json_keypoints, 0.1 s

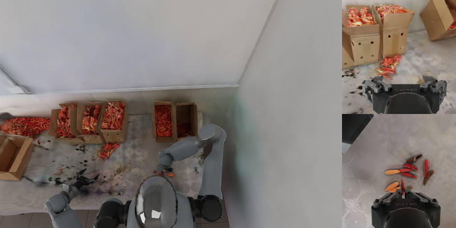R 311 -40 58, 0 -1 -100, 75 66 -1, 8. L 302 467 192, 76 -31 -57, -38 -93 0, 102. Camera -84 -37 1446, 55 -4 -83, -6 -100 1
{"right": {"points": [311.7, -39.5, 177.9, 301.2, -49.4, 58.0, 321.8, -31.2, 57.9]}, "left": {"points": [211.0, 504.5, 261.0, 279.0, 411.1, 192.0, 325.0, 523.9, 192.3]}}

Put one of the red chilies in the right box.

{"right": {"points": [320.6, -53.6, 206.6, 313.8, -61.9, 86.5, 332.6, -46.3, 86.8]}}
